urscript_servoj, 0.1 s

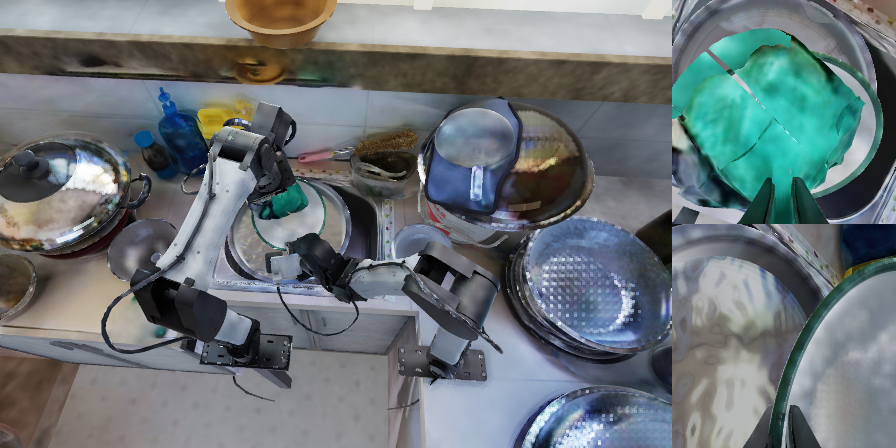R joints 62 99 42 25 11 -59, 240 151 95, 56 65 -52, 62 9 78, 7. L joints -15 83 92 -79 -8 -41, 299 176 266, 37 5 -93, 44 -89 13, 9. Camera -142 9 916, 49 3 -87, 7 -100 0
servoj([1.0787, 1.7316, 0.7393, 0.4351, 0.1860, -1.0297]) # right
rq_move(236) # right
servoj([-0.2580, 1.4452, 1.6048, -1.3729, -0.1441, -0.7157]) # left
rq_move(232) # left

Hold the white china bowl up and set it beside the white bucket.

rq_move(255) # right
rq_move(255) # left
